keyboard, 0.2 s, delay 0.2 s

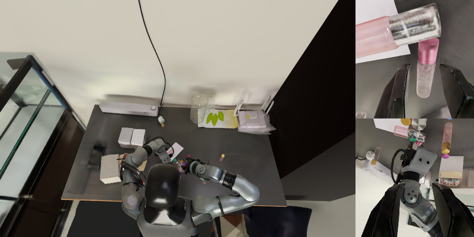R 43 902 344, -48 72 50, -54 21 -82, 31. L -101 1085 470, -8 99 10, -82 0 -58, 32. Camera 1103, 1 83 56, 100 -1 0

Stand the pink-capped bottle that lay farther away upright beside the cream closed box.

L> w1 x1
